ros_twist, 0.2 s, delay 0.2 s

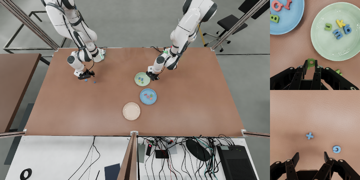R 336 -537 75, -3 1 -100, 26 -97 -1, 74. L 359 237 79, -2 0 -100, -77 -64 1, 24. Camera 854 30 1051, -33 -1 -94, 0 100 -1

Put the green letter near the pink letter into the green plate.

right_twist: {linear: {x: 0.000, y: -0.127, z: -0.056}, angular: {x: 0.00, y: 0.00, z: 0.08}}
right_gripper: {position: 0.074}
left_twist: {linear: {x: -0.059, y: -0.114, z: -0.043}, angular: {x: 0.00, y: -0.01, z: -0.11}}
left_gripper: {position: 0.000}
